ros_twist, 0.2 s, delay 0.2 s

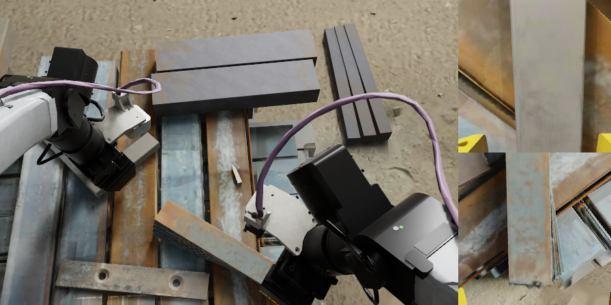R 247 -66 122, 21 35 -91, 86 -52 0, 72. L 432 211 25, 16 -17 -97, -69 -72 2, 55. Camera 48 9 735, 50 1 -86, 1 -100 0

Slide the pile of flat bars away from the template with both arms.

right_twist: {linear: {x: 0.000, y: 0.000, z: 0.000}, angular: {x: 0.00, y: 0.00, z: 0.00}}
right_gripper: {position: 0.072}
left_twist: {linear: {x: -0.044, y: -0.055, z: 0.060}, angular: {x: -0.14, y: -0.03, z: -0.64}}
left_gripper: {position: 0.072}
